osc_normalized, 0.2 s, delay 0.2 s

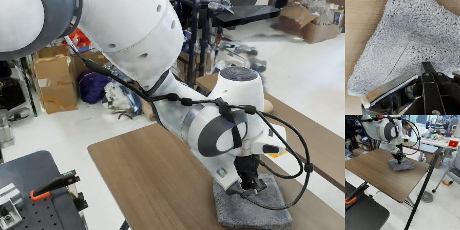R 711 -44 32, 17 -3 -98, 1 100 -3, 0. Camera 288 -429 625, 41 72 -55, 87 -49 0

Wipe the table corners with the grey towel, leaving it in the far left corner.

[0.052, -0.084, -0.001, 0.000, 0.000, 0.000, 1.00]
